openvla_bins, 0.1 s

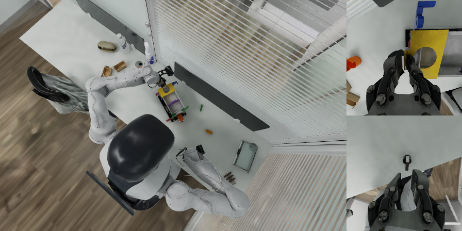R 95 310 1188, -6 24 97, 36 91 -20, 22. L -73 -241 1210, 32 4 95, 47 86 -20, 4. Camera 1312, 1 -22 -98

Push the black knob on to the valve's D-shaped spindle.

128 128 128 128 128 128 46 129 129 128 128 128 128 0
